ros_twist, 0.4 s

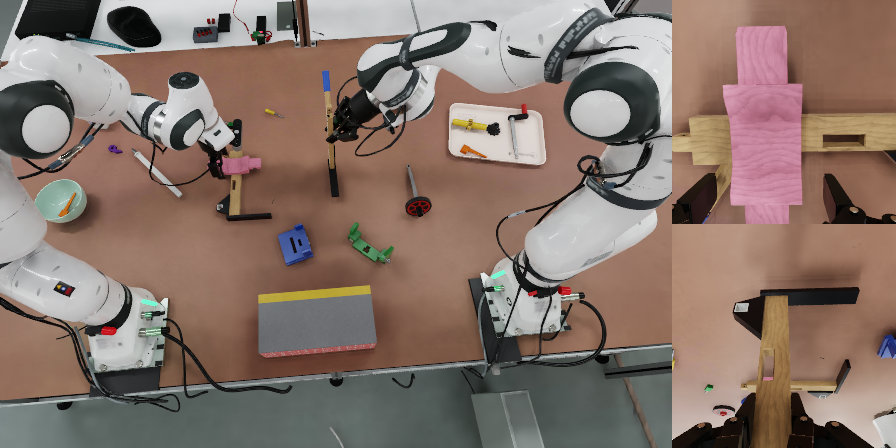R 411 -48 184, -1 66 -75, -100 -2 0, 31. L 437 291 30, -2 1 -100, -100 3 2, 87. Camera -264 -18 1050, 42 -2 -91, -8 -100 -1

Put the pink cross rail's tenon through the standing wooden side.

right_twist: {linear: {x: 0.000, y: 0.000, z: 0.000}, angular: {x: 0.00, y: 0.00, z: 0.00}}
right_gripper: {position: 0.000}
left_twist: {linear: {x: 0.000, y: 0.000, z: 0.000}, angular: {x: 0.00, y: 0.00, z: 0.00}}
left_gripper: {position: 0.087}
